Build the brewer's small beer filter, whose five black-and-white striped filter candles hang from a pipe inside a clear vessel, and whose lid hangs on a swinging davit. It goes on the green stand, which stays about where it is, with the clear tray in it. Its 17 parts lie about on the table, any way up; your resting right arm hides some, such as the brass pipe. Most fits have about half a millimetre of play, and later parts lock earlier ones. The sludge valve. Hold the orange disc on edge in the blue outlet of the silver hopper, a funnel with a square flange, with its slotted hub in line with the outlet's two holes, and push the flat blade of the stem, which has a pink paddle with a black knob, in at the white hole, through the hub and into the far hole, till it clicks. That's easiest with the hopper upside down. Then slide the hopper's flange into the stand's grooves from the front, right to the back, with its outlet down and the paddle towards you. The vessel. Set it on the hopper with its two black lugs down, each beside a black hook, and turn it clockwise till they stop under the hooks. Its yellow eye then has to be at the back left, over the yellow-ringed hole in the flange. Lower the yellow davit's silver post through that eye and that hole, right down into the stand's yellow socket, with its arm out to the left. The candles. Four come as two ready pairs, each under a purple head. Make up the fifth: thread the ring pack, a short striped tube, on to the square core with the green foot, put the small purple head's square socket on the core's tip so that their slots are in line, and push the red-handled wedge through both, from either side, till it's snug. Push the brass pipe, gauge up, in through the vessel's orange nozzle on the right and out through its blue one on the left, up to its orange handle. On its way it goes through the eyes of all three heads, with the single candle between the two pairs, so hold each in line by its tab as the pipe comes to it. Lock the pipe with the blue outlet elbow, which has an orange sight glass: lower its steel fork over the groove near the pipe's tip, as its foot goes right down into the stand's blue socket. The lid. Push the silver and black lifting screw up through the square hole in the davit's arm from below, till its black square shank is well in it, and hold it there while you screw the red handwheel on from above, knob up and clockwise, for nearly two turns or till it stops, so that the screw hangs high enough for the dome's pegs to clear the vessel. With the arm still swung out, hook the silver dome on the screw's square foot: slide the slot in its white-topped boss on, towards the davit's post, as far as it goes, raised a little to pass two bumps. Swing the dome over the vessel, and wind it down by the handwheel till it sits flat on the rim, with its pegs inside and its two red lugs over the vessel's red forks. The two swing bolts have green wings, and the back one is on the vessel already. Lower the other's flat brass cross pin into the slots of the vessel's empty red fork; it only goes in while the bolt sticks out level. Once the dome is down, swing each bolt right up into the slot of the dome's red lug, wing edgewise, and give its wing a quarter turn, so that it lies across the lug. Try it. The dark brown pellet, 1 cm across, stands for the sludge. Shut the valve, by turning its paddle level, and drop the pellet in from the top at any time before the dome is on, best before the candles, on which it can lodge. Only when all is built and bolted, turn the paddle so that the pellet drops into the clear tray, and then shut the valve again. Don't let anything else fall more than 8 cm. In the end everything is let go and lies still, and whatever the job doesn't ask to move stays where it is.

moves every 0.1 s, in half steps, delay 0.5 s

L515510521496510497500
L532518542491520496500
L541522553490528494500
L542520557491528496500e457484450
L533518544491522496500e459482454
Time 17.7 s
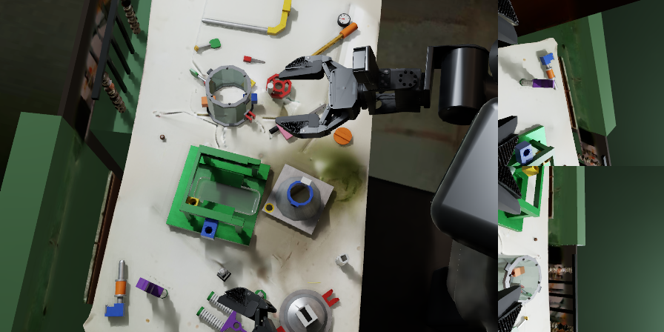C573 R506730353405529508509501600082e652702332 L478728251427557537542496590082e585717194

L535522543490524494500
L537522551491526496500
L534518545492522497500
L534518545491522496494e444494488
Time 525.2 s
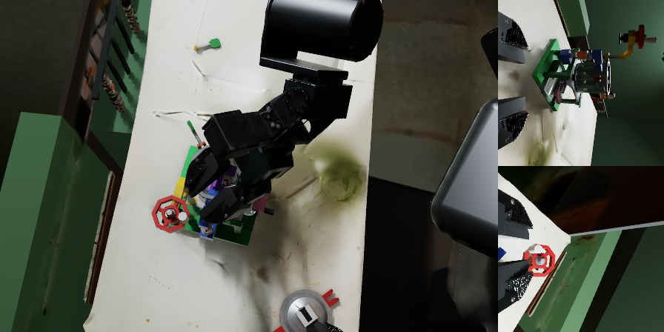C573 R479691292438570466453500588025e555621386 L524748248454519587588499547043e548671153

L513520498497496499500
L513516498
L511514499497498499500
L509512500
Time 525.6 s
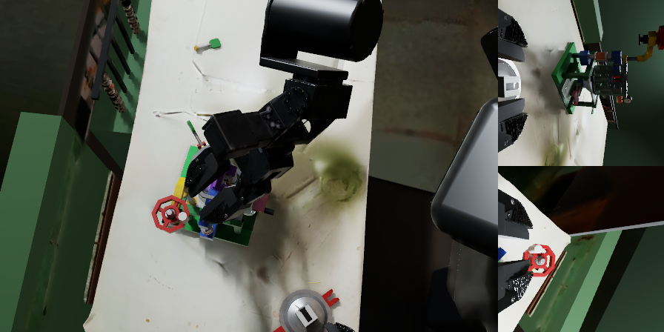C573 R479691292438570466453500588025e555621386 L529757247448523582584500554046e547678155

L509510500499498498500
L508512498500496500500
L506508499
L505502502
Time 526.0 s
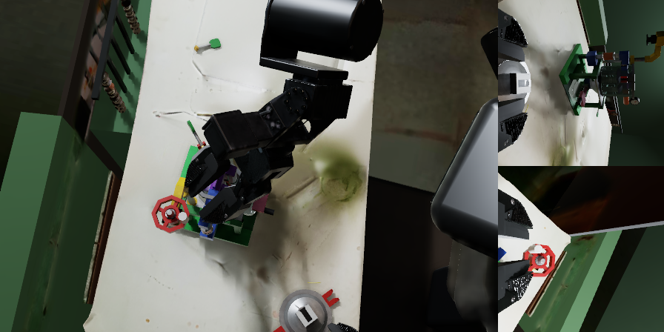C573 R479691292438570466453500588025e555621386 L531761246446525580583500556046e548681157

hold
hold
hold
L491510513
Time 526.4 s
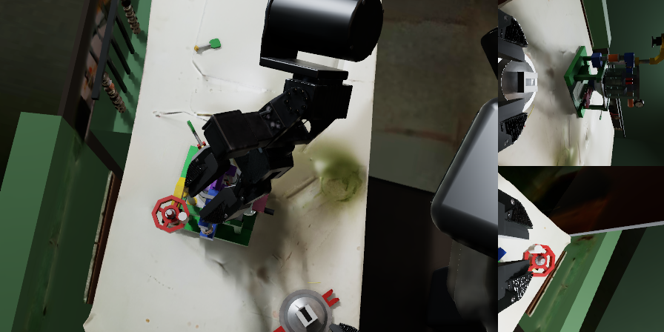C573 R479691292438570466453500588025e555621386 L532763246444526579582500558046e548683158

L483518524
L480516526
L483514520499500498500
L488508513
L490504512
L493504513
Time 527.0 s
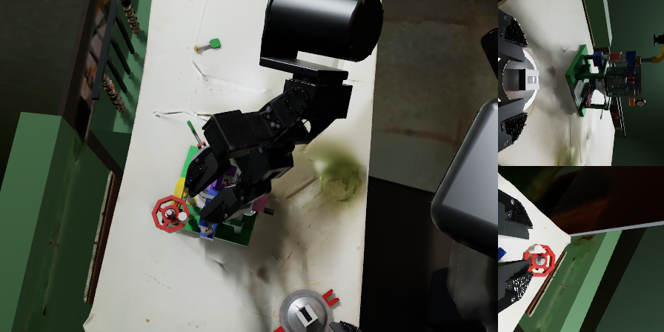C573 R479691292438570466453500588025e555621386 L532764247444526579582500558046e548684158

L491504513
L490504512
L490504512
L492504511
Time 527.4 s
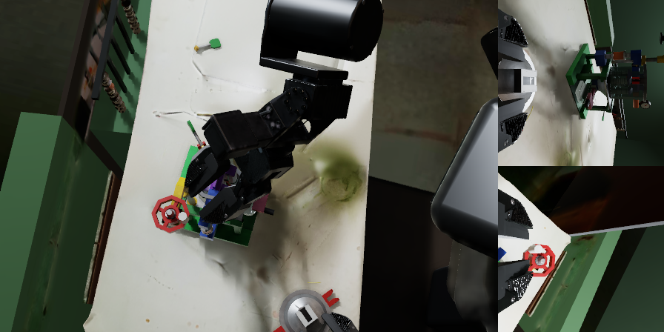C573 R479691292438570466453500588025e555621386 L529767251444526579582500558046e547687161

L493502508
L496502505
hold
hold
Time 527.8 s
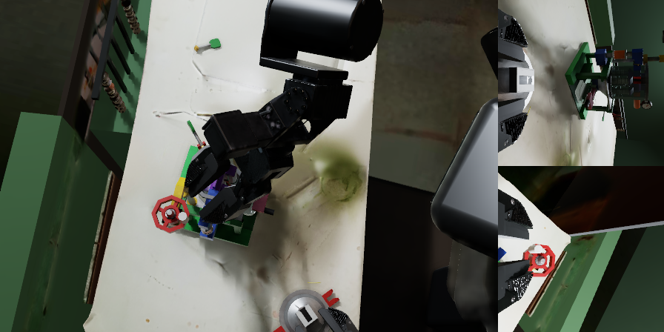C573 R479691292438570466453500588025e555621386 L527768254444526579582500558046e546688161

hold
hold
L497500499500500500470
L500500500500500500470
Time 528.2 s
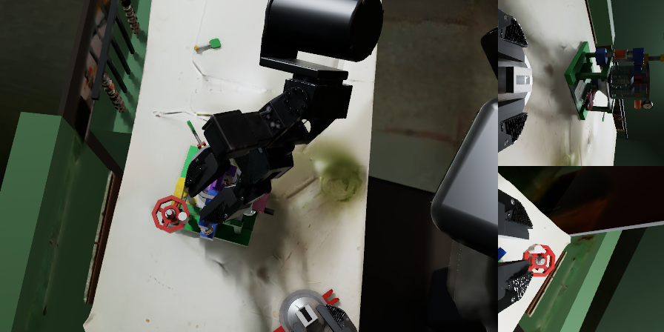C573 R479691292438570466453500588025e555621386 L526768255444526579582500558046e546688162

L500500500500500500477
L500500500500500500486
L500500500500500500486
L500500500500500500486
hold
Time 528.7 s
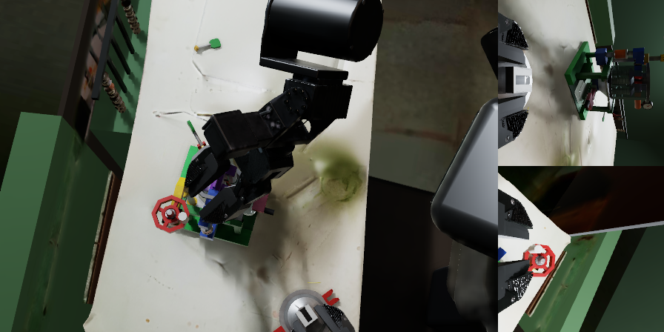C573 R479691292438570466453500588025e555621386 L526768255444526579582500558035e546688162

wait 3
R513490495492502502500 L498470501
R529480492482504505500 L494440501500504500490
R529486490486502503500 L494444501
R532492488484502504500 L479452504496510500490
R537486488477504507500 L470446511491522500490
R539490489478504505500 L458442506492520502490
R537510488479506502500 L455440509495520503490
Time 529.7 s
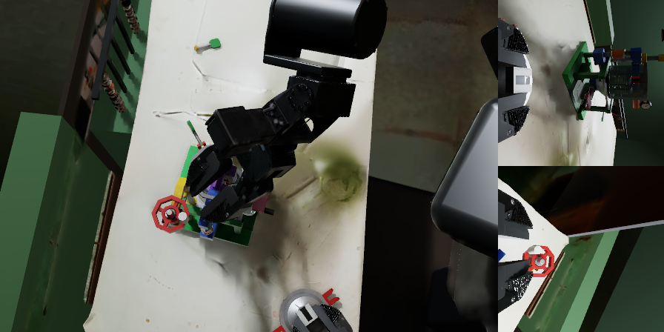C573 R479690292437569465454502589025e556621387 L526767255444527579582500558031e545687161

R535526489475508504500 L455440514492524502490
R536536491479506499500 L456448511495518503490
R534550492479506499500 L456444511495520503490
R529558492476508501500 L457444513492526502490
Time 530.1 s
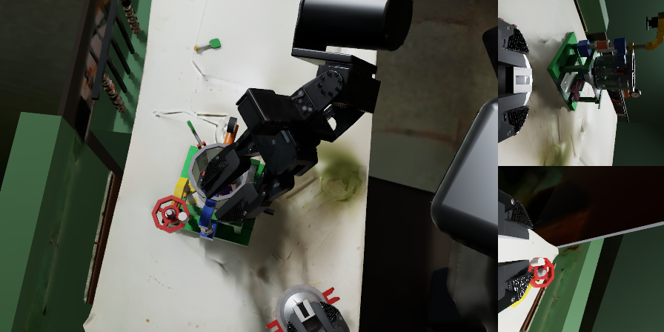C573 R486686290432560457456514589025e562628394 L523755257455530584588501547031e545672154

R533566494479508495500 L454444512493518504490
R529566494480508497500 L459448512495518503490
R524572494477508498500 L462446513494522501490
R525584496479508495500 L454446512493520504490
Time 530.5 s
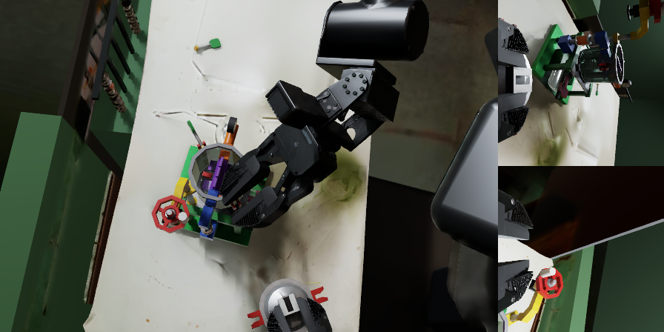C573 R491689288427549452460526588025e566638398 L516745259470535589595503531031e548660150

R523582497479510495500 L452446516496522505490
R522580495477510498500 L446446518497524504490
R521582498479510497500 L441448521499522503490
R521584498480508497500 L437456521501518502490
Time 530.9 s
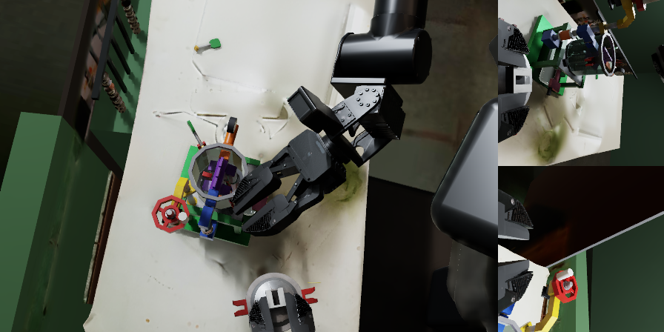C573 R495698287423539449463539584025e567652399 L509736262485541590599503515031e549654149

R521578496479508497500 L433464523504516500490
R521582498479510497500 L431468524506514499490
R515554499488506499500 L456480516503508501490
R513546498492504497500 L454488516506504499490
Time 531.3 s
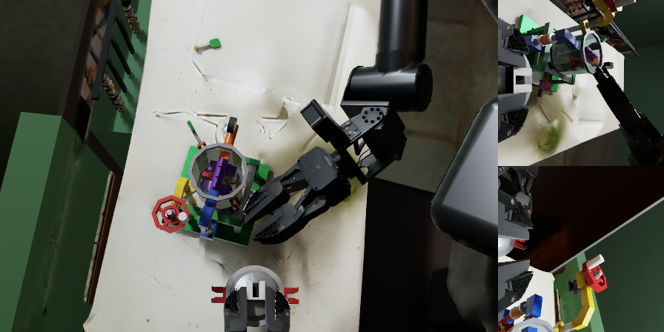C573 R498710286420530448467551580025e568667397 L501728264499544590600504500031e546654150

R510538497487506500500 L443492520512506496490
R514552497485508501500 L430492525513506495490
R510534497491504500500 L454494516508504498490
R504516500 L457496517508502498490e464512530
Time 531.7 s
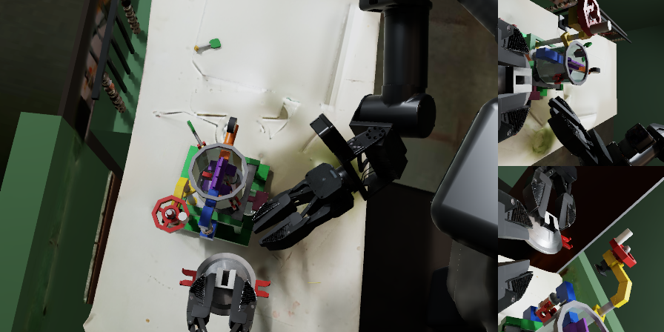C573 R502726285417522449473563572025e570683392 L488720269511542590599503486031e535659155

L454496519510504497490e458514537
L452498520510502497490
L461498515508502498490
L474500511
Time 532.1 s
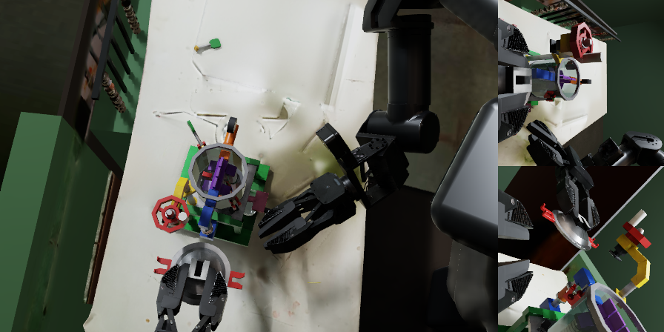C573 R504734285415518450475569568025e572691387 L477719272516536592598501482031e527665162

L488498515504500498490
L497498520
L498498519
L499498516
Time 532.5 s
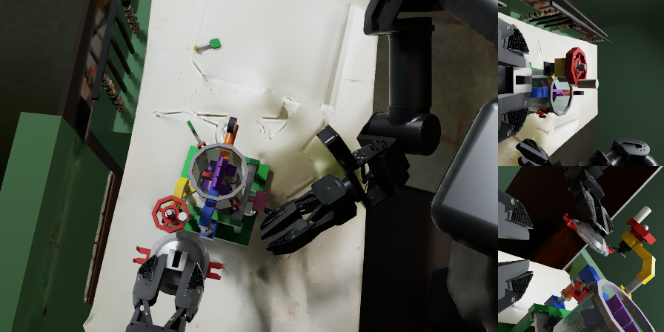C573 R505735285415518450475570567025e572692387 L468718276519529594598500480031e520668168

L497498513
L498498514
L498498514503502501490
L497498513
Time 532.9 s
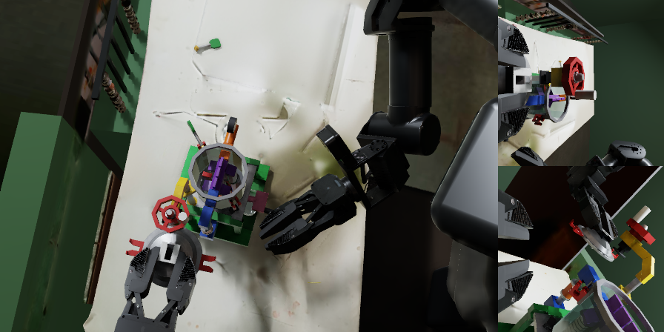C573 R505735285415518450475570567025e572692387 L466718279519527594598500480031e517670172

L499498507
hold
hold
hold
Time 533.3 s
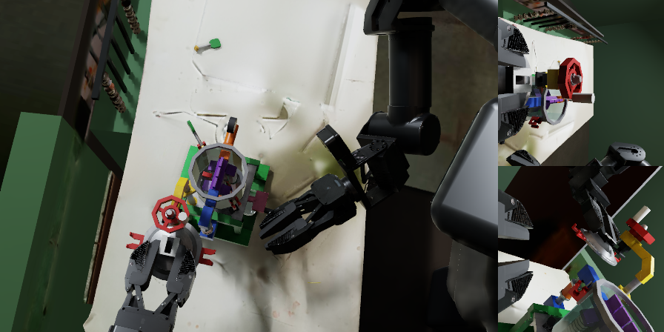C573 R505735285415518450475570567025e572692387 L466718282519527594598500480031e516670173

L501498506502500499490
L501498511504502498490
L502498508
L501498506
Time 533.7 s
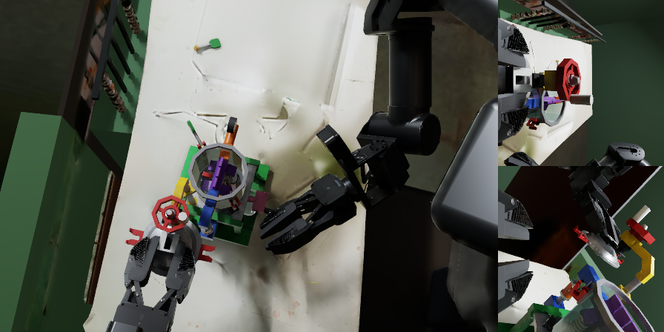C573 R505735285415518450475570567025e572692387 L466718283520526594598500479031e515671174

L502498508
L501498506
L502498504
hold
hold
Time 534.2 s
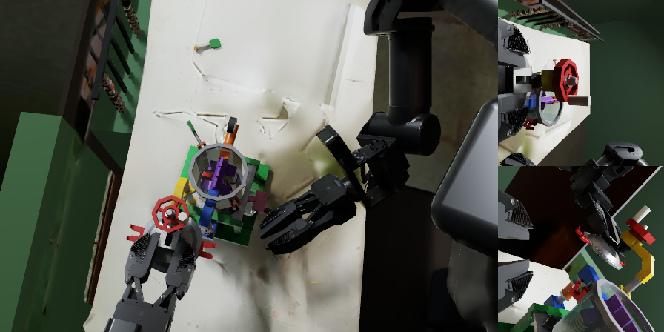C573 R505735285415518450475570567025e572692387 L466718285521525595598500478031e515672175

L502498504
L503498505
L504498507
L504498507
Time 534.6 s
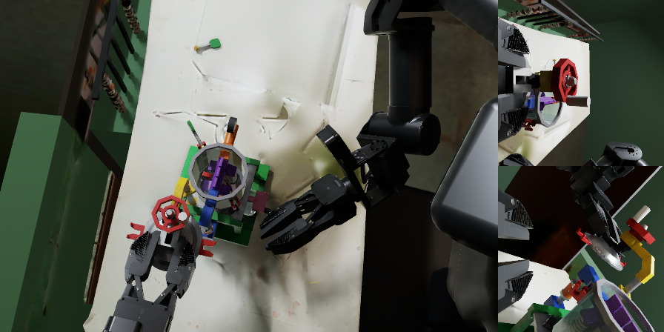C573 R505735285415518450475570567025e572692387 L466718285521525595598500479031e515672175

L502500508
L502500508
L502500508
L505500509
L505500511
L504500512
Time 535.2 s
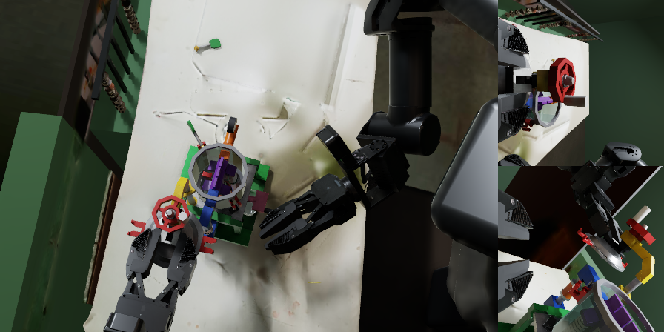C573 R505735285415518450475570567025e572692387 L466718287521525595598499479031e514672176

L504500512
L505502511
L505502511
L504502512
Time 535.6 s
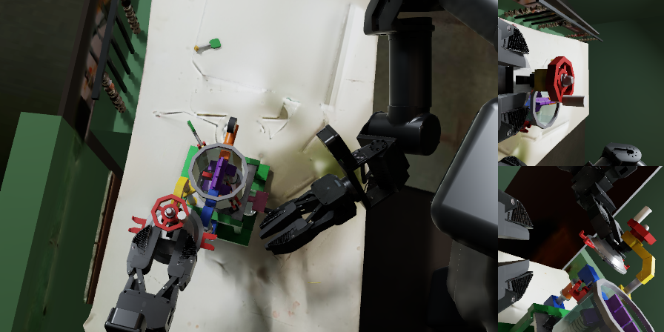C573 R505735285415518450475570567025e572692387 L467718288521525595598500479031e514672176

L504500512
L504500512
L505500511
L505500511
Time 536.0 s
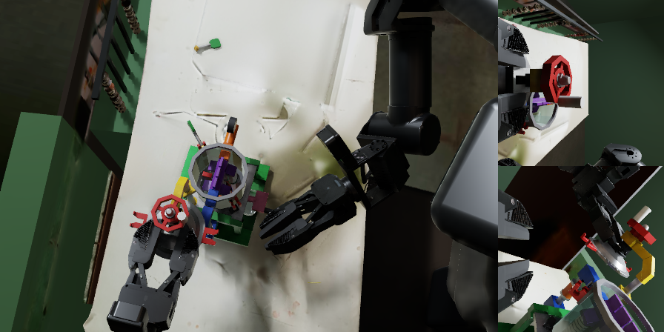C573 R505735285415518450475570567025e572692387 L467718290521525595598500479031e514672177

L504500507
L502500504
L504500503
hold
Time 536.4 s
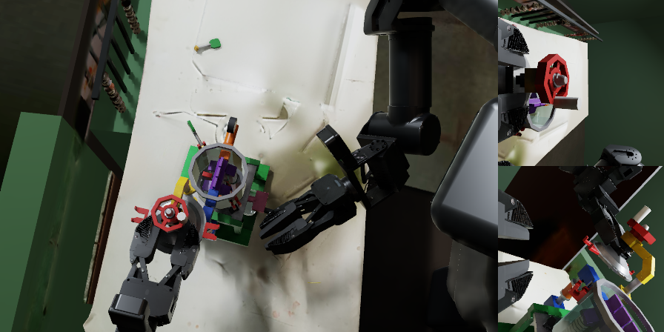C573 R505735285415518450475570567025e572692387 L467718293521525595598500479031e513673178

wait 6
L500504500
L499506498
L501506497
L501504497
hold
hold
hold
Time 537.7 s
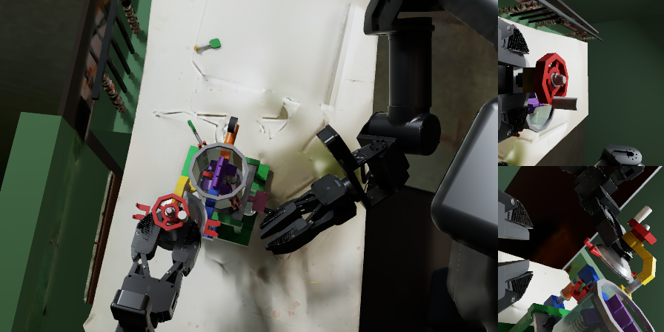C573 R505735285415518450475570567025e572692387 L468718294521525595598500478031e513673178

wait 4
L499502498500500500514
L499502498500500500510
L497500499500500500508
L496498500
L496496502
L496496502
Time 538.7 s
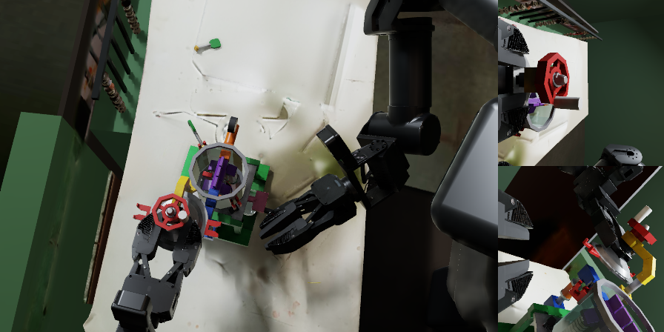C573 R505735285415518450475570567025e572692387 L468718294521524595598500478031e513673178

L496496502
L496496502
L496496502
L496496502
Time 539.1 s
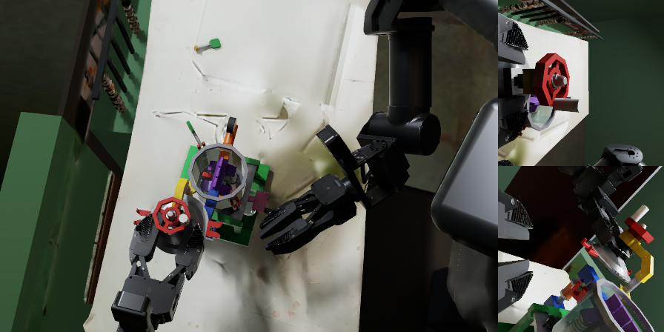C573 R505735285415518450475570567025e573691387 L468718293522525594598499478039e513673178

L498496501
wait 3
R508480521506500508506 L496496493
R517462543512498514506 L495494482
R512474532509498509505 L495496485
R513470529509498509510 L495496487
R520458539512496514508 L495496485
R519456551514498513506 L493494481
R517454547514498515511 L494490467
R514452549516498519510 L497484454498496501500
R512458546514498515507 L497484454
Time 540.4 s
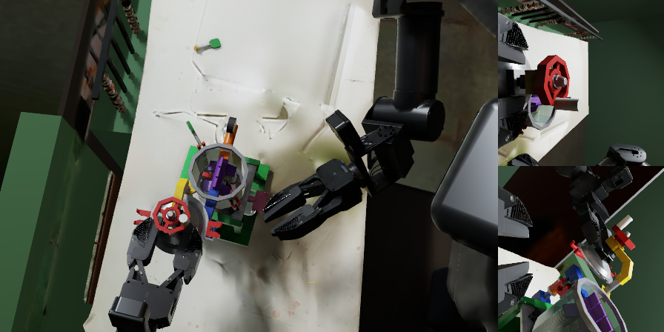C573 R507730291414515451470563571032e577686392 L468718291522525595598500478039e513672177

R503466541514498515512 L517474458495492498500
R497468538515496517510 L537466459490488498500
R493470539517498516507 L547462456488488499500
R496480522511500508500 L529478474493494499500
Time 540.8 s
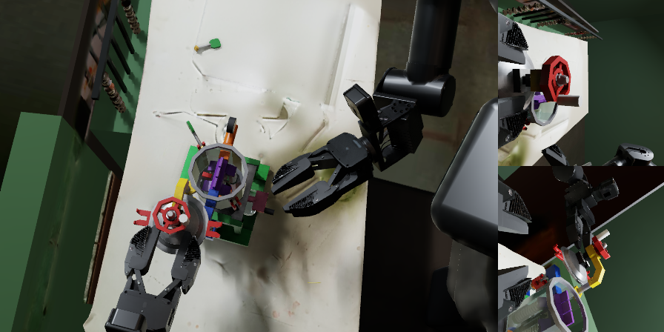C573 R511721302414510451462551577042e586677400 L467716286521525595598500478039e515671174

R488486515509498509510 L528476475494492501500
R479488520514498513509 L539470467491488500500
R471488531520500517507 L547462456488486499500
R480490519512500510500 L528476475493492499500
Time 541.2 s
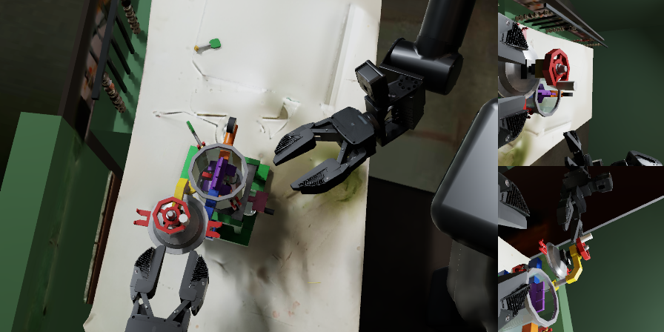C573 R511714311414506450456538581054e594668404 L472711278515530594599498485039e523664165

R474494515512500510510 L527472477493490499500
R463496519519498515510 L538466469486484498500
R457496522520498517508 L540458464487484500500
R456496520519500515510 L530458480484480499495
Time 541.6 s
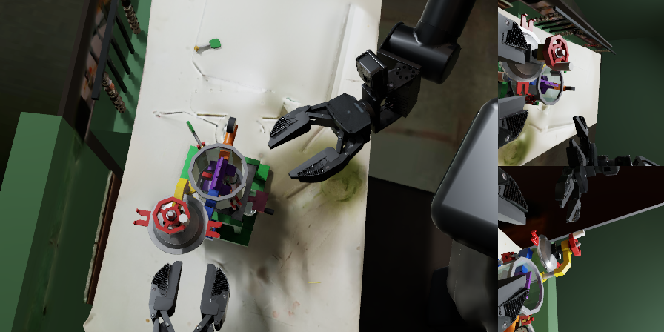C573 R509712315414504450453527584063e597665405 L479706271508536593600497493039e533657156

R456496520522500516507 L522462491479474497495
R471494513513500512505 L502466521478474500494
R488496506 L478476545476474501500
L471482562480482501500
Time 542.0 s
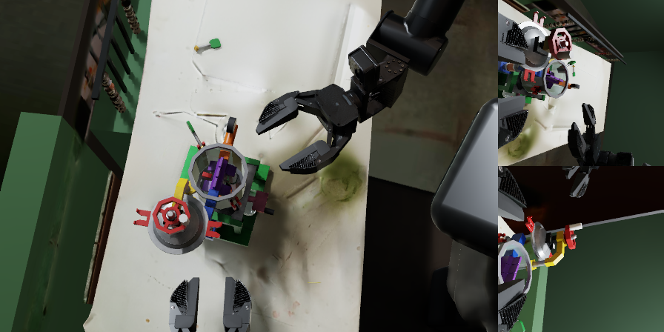C573 R504711319414502450451515586070e597664405 L485701266501542591600495501039e544651151

L469486558485488501500
L468494548488488499500
L477494539493490499500
L482496531495492498500
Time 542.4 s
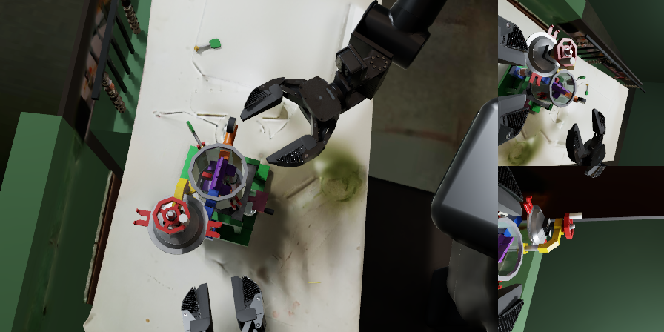C573 R496711323413500450450500587079e594663405 L487694265483557580597495524035e548647149

L483498524495494498500
L488500520496496500500
L490500516496496500500
L491500513497496499500
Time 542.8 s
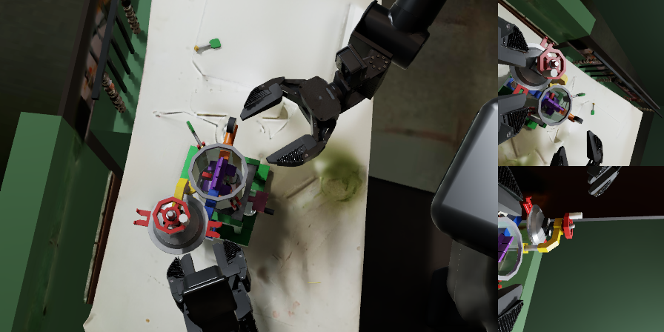C573 R496711323413500450450500587080e594663405 L481693276475566571594498535033e529649158

L493500513497496499500
L494502510
L495502512497498499500e485488514
L491502509496496500500e485488514
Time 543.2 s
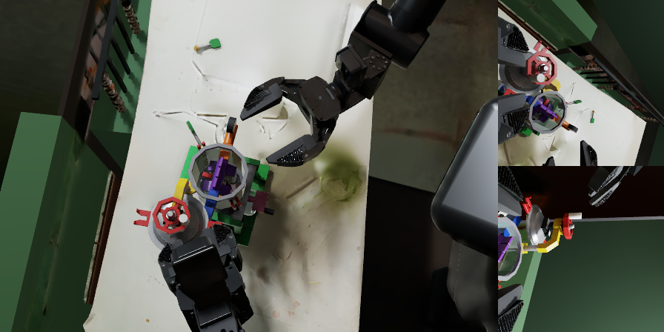C573 R496711323413500450450500587080e594663405 L477693280472568567592499539033e522649163

L495500507
hold
hold
hold
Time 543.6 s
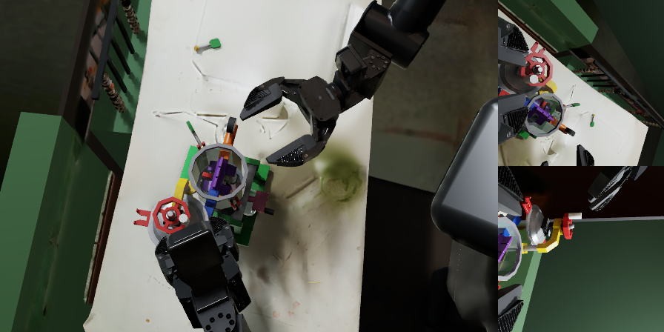C573 R496711322414500450450500586080e594663405 L476693283470570565591500542033e518649166

L498512505499500498495
L496520511499500498495
L495524512
L494520510
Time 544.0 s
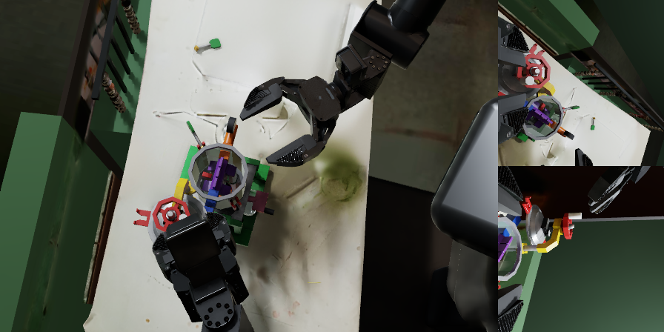C573 R496711322414500450450500586080e594663405 L475693284469571564590501543033e516648168

L496512506
L498508505502500499495
L496508506502500499495
L496512506
L496512509
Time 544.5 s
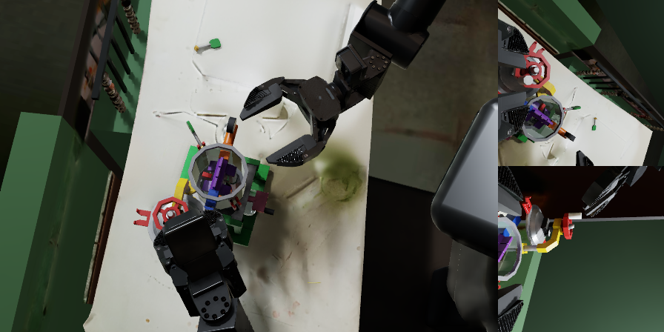C573 R496711322414500450450500586080e594663405 L474696286470571564590500543029e515649170

L496512509
L496506506
hold
hold
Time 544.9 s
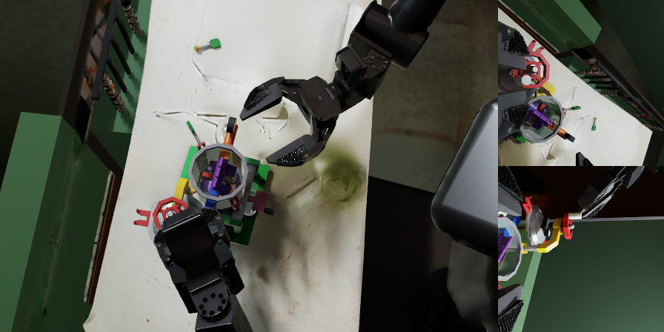C573 R496711322414500450450500586080e594663405 L474697287470571564590499543026e514650170

hold
hold
L500502500501500502495
L500502500501500502495
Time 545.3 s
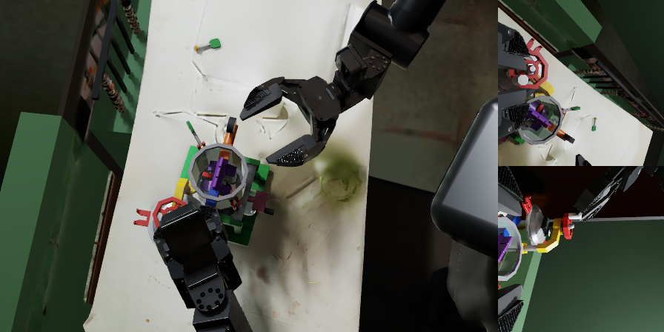C573 R496711322414500450450500586080e594663405 L473699288470571564590499543025e513651171

L504502498500500500495
L501500497499500498495
L501500497500500500495
L499500498500500500495
L500500500500500500495
L499500498500500500495
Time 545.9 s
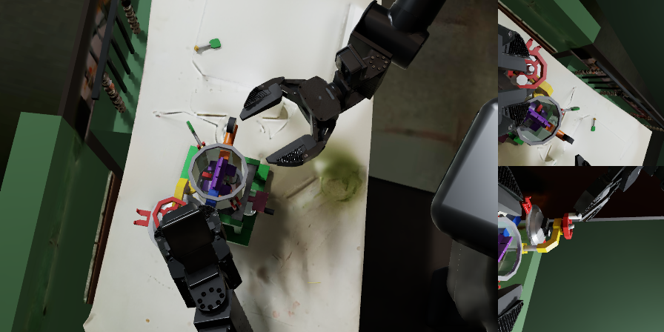C573 R496711322414500450450500586080e594663405 L473699289470570564590500543021e513651171

L501500497500500500495
L499500498500500500495
L499500498500500500495
L499500498500500500495
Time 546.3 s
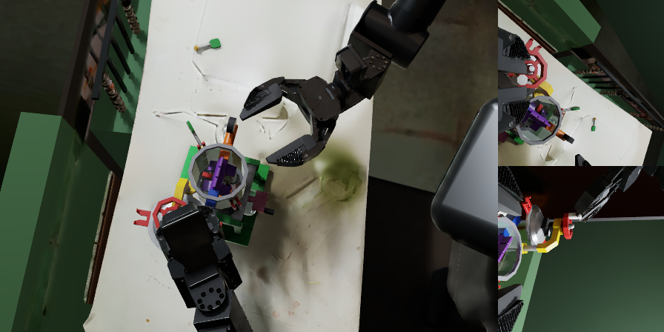C573 R496711322414500450450500586080e594663405 L473699289470571564590500543015e513651171

L499500498498500501508
hold
hold
hold
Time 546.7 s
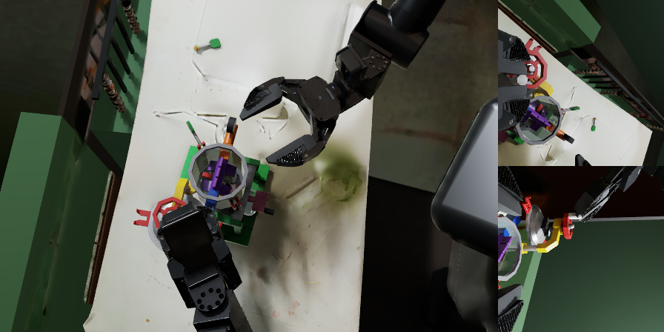C573 R496711322414500450450500586080e594663405 L473699289470571564591500542013e513651171

hold
L519500506
L537500510
L548500520
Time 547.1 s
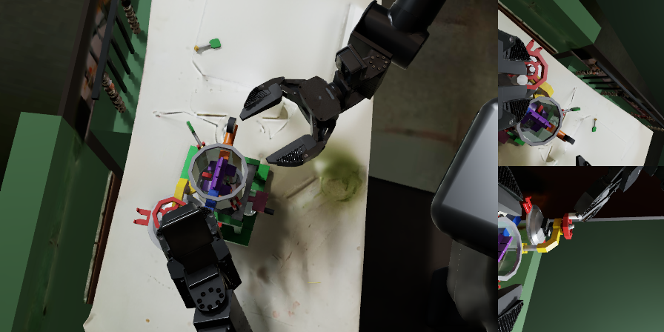C573 R496711322414500450450500586080e594663405 L473699288470571564591500542013e513651171

L544500525
L542500530
L539500532
L534500536
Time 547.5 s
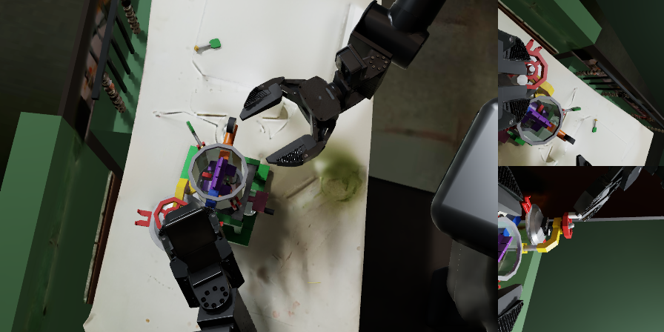C573 R496711322414500450450500586080e594663405 L474699288469571563590501543013e513651171

L529500539
L524500544
L521500545
L512500546
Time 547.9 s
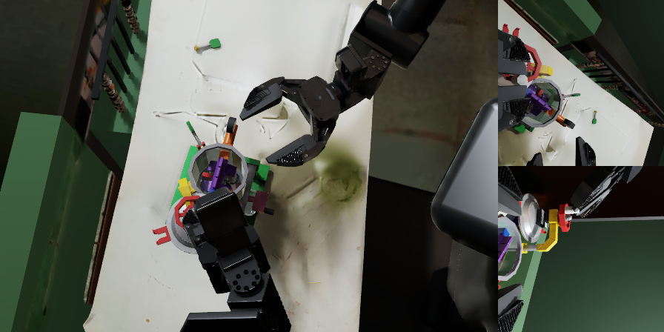C573 R496711322414500450450500586080e594663405 L483699294469571563590501543013e511651174

L506500546
L499500546
L494500546
L490500541
